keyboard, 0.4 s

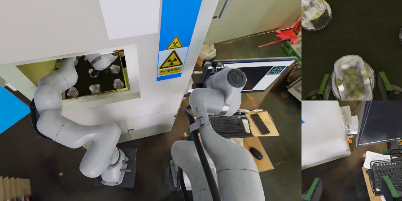R 309 739 489, 1 89 46, 100 0 -2, 86. L -428 1004 810, -62 77 15, 27 4 96, 72. Camera 1365, 2 88 48, 100 -2 0

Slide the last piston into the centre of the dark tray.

L> d8 r45 s39 i3 e10 j2 z14
